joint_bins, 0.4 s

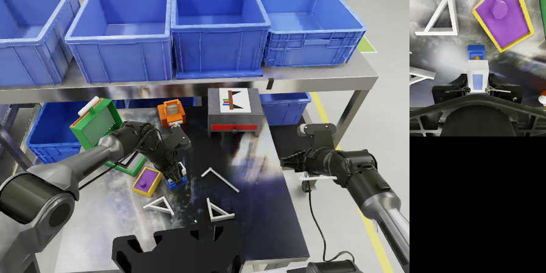R joints -4 56 -40 -1 39 1, 267 -323 161, 64 -5 -77, 9 100 0, 34. L joints -35 111 -82 -14 48 40, 343 16 68, 15 -32 -94, 92 40 1, 32. Camera -116 -6 739, 65 -9 -76, -14 -99 0

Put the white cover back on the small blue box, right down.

128 128 128 128 128 128 101 128 128 130 128 126 129 0
